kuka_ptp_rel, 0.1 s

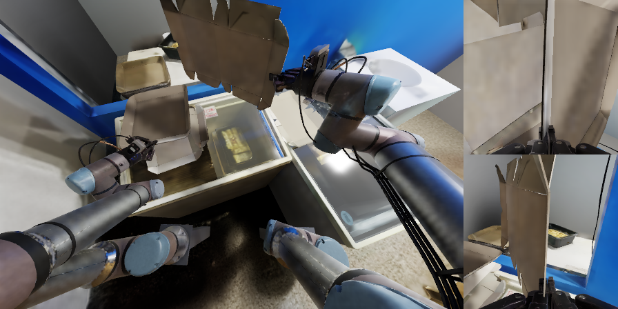R joints 74 -99 119 -171 -39 153, 576 -124 456, 75 58 -31, 63 -77 7, 2. L joints 100 -90 149 -206 -113 85, 447 416 200, 82 -25 -51, 56 19 81, 3. Camera 99 15 749, 46 2 -89, 2 -100 -1

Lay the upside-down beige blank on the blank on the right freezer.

R: PTP_REL {A1 -0.71, A2 -0.91, A3 -0.80, A4 4.39, A5 0.61, A6 1.61}
R: GRIP(0.0)
L: GRIP(0.0)
